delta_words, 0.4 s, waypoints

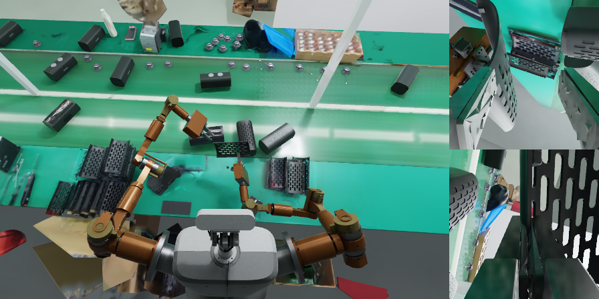R 67 1221 581, -10 -2 99, -29 -96 -5, 0. L -90 1179 687, 73 57 -38, 24 31 92, 32. Camera 1410, -1 89 46, 100 1 0

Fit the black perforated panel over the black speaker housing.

R right 11 up 20 away 25 tipaway 5 tipright 2 L right 0 tipaway 0 close 1
